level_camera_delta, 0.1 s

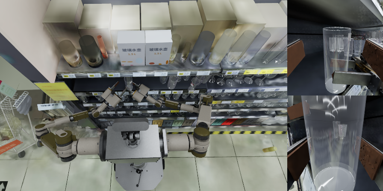R -124 1161 695, -83 -17 54, 55 0 84, 61. L -178 1097 646, 66 -24 72, 74 0 -68, 84. Camera 1230, 0 89 46, 100 0 0

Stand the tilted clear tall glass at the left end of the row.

R500500500500500500459 L508499505500501500500
